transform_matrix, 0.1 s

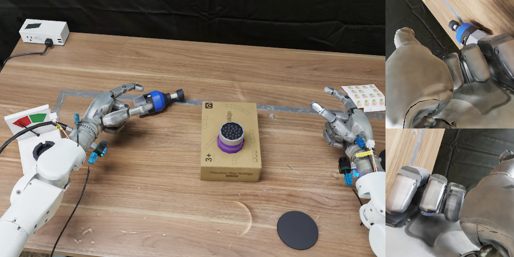R 663 -189 143, 49 87 6, -81 44 38, 95, tips -55 -115 232, -54 -227 230, -13 -144 130, 6 -146 130, 25 -150 123. L 655 230 114, 38 -90 -22, 85 44 -30, 74, tips -44 124 237, -46 209 236, -12 143 138, 9 144 134, 28 149 125. Camera 25 52 849, 60 6 -80, 9 -100 0
right matrix: -0.306 -0.814 0.494 0.663 0.236 0.438 0.867 -0.189 -0.922 0.382 0.058 0.143; gripper: 0.095; thumb: -0.055 -0.115 0.232; index: -0.054 -0.227 0.230; middle: -0.013 -0.144 0.130; ring: 0.006 -0.146 0.130; little: 0.025 -0.150 0.123
left matrix: -0.368 0.847 0.384 0.655 0.069 0.437 -0.897 0.230 -0.927 -0.304 -0.220 0.114; gripper: 0.074; thumb: -0.044 0.124 0.237; index: -0.046 0.209 0.236; middle: -0.012 0.143 0.138; ring: 0.009 0.144 0.134; little: 0.028 0.149 0.125

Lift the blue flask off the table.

left matrix: -0.382 0.863 0.331 0.673 0.340 0.464 -0.818 0.255 -0.859 -0.200 -0.471 0.104
